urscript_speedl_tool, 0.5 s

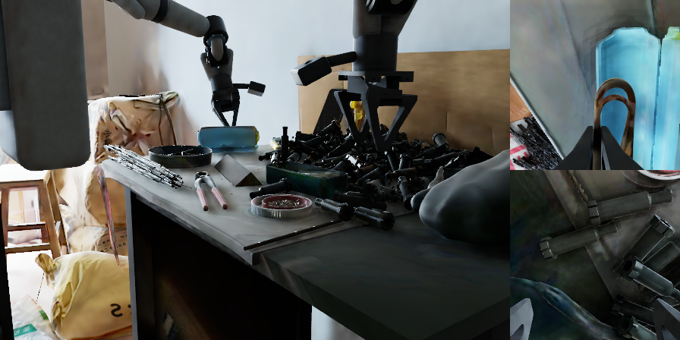R 158 95 671, 0 100 0, -18 0 98, 75. L -62 154 1276, 21 93 -30, 12 -33 -93, 5. Camera 210, 0 20 98, 100 0 0

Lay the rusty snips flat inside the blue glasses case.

speedl(in_tool([0.000, 0.000, 0.000, 0.00, 0.00, 0.00]), a=5) # right
rq_move(40) # right
speedl(in_tool([-0.002, 0.013, 0.041, 0.00, 0.01, 0.00]), a=5) # left
rq_move(255) # left
